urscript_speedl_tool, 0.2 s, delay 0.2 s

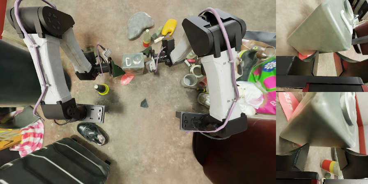R 9 615 299, -94 34 1, -27 -75 61, 74. L -125 598 209, 91 32 27, 42 -68 -60, 41. Camera 741, -4 99 11, 100 4 0

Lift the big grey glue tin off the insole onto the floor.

speedl(in_tool([-0.044, -0.001, -0.074, 0.03, 0.00, 1.12]), a=5) # right
rq_move(41) # right
speedl(in_tool([-0.016, -0.002, -0.021, 0.03, -0.04, 0.22]), a=5) # left
rq_move(134) # left
